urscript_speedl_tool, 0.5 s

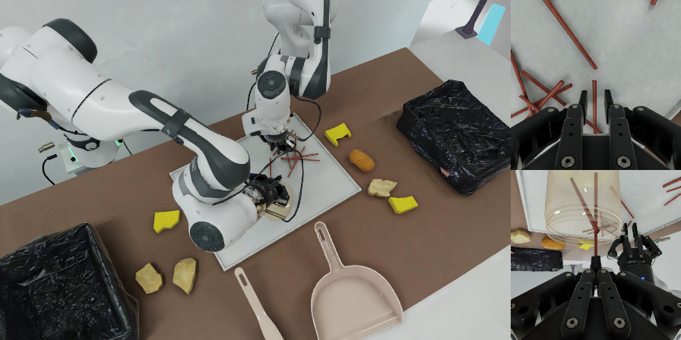R 63 822 468, 44 58 68, -83 -2 56, 2. L 73 943 655, 9 99 15, -83 -1 56, 23. Camera 961, 0 85 52, 100 0 0

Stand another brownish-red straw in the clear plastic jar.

speedl(in_tool([0.000, 0.001, 0.001, 0.00, 0.00, 0.00]), a=5) # right
rq_move(255) # right
speedl(in_tool([-0.001, 0.000, 0.000, 0.00, 0.00, 0.00]), a=5) # left
rq_move(190) # left
